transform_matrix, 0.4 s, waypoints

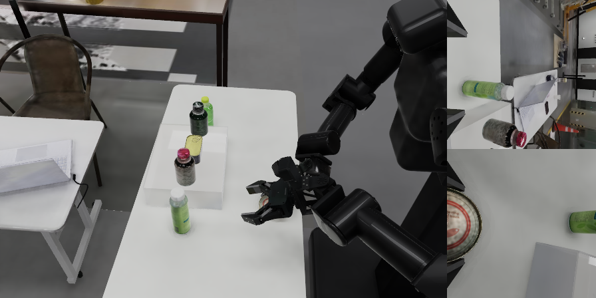R 391 82 18, 66 23 -72, 32 -95 0, 78. L 464 249 244, 91 -7 -40, -7 -100 0, 84. Camera 461 865 1050, 7 -71 -70, -99 -10 0
right matrix: 0.682 0.322 0.657 0.391 0.230 -0.947 0.225 0.082 0.695 -0.003 -0.719 0.018; gripper: 0.078
left matrix: 0.398 -0.075 0.914 0.464 -0.030 -0.997 -0.069 0.249 0.917 0.000 -0.399 0.244; gripper: 0.084

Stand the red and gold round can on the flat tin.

right matrix: 0.680 0.322 0.658 0.390 0.230 -0.947 0.226 0.081 0.696 -0.002 -0.718 0.045; gripper: 0.036
left matrix: 0.398 -0.074 0.914 0.464 -0.029 -0.997 -0.069 0.249 0.917 0.001 -0.399 0.244
